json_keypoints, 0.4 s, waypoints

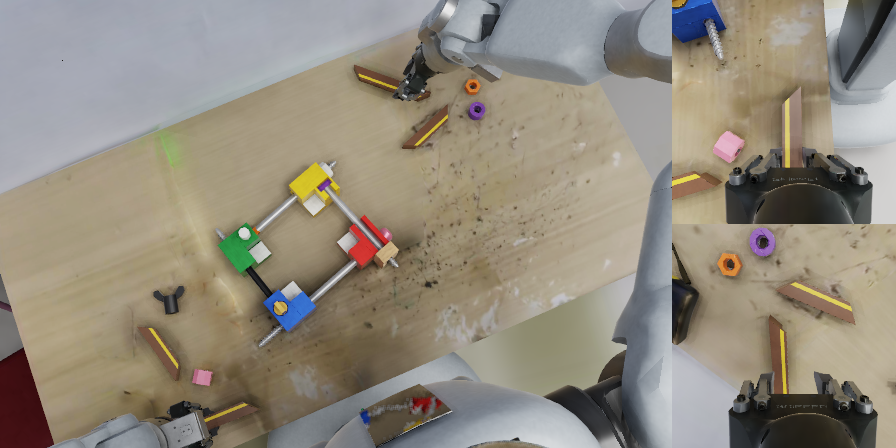R 569 -285 80, 22 18 -96, -66 75 -1, 48. L 163 266 20, -1 -26 -97, -100 5 0, 24. Camera 145 41 1239, 20 -9 -98, -42 -91 0
{"right": {"points": [542.8, -306.7, 195.2, 591.6, -310.5, 80.4, 546.3, -259.3, 79.8]}, "left": {"points": [164.8, 296.9, 135.7, 141.4, 266.8, 19.8, 185.3, 264.6, 19.9]}}

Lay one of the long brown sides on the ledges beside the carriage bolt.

{"right": {"points": [566.9, -314.9, 190.3, 614.2, -318.2, 74.6, 565.4, -268.3, 74.3]}, "left": {"points": [164.6, 296.9, 135.7, 153.1, 266.2, 19.9, 173.1, 265.1, 19.9]}}
